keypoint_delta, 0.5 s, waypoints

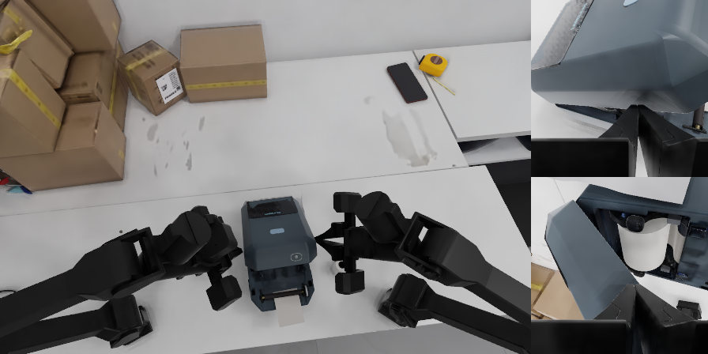R 109 658 211, -64 71 29, 0 37 -93, 0. L -62 649 182, 63 72 29, 42 0 -91, 0. Camera 851, 0 88 48, 100 1 0

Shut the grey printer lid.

R503521484495500491496500491 L503521484502498496504497496
